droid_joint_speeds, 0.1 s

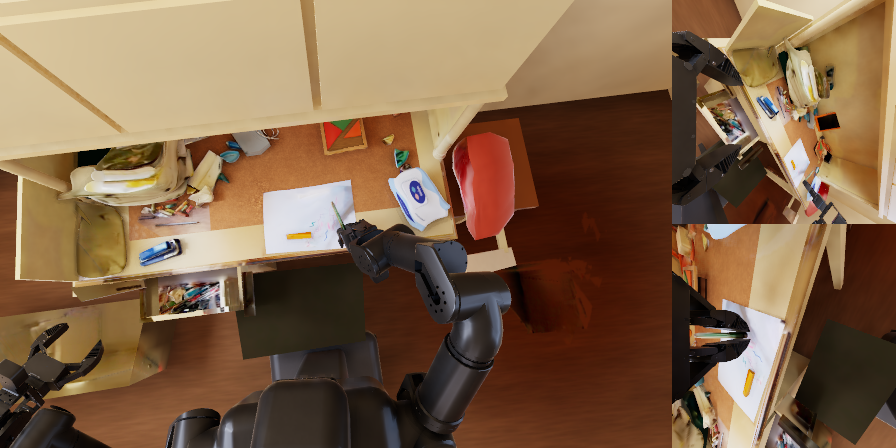R joints 45 -162 -16 -116 28 -1 10, 461 -136 58, 34 22 -91, -35 93 9, 12. L joints 25 35 73 -123 4 49 -97, 267 539 224, 69 -41 -59, -51 -86 0, 94. Camera 279 -84 1187, 18 -2 -98, -13 -99 0

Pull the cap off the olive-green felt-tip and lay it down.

[-0.06, -0.10, 0.08, 0.03, 0.65, -0.03, -0.35, 1.00, 0.00, 0.00, 0.00, 0.00, 0.00, 0.00, 0.00, 0.00]
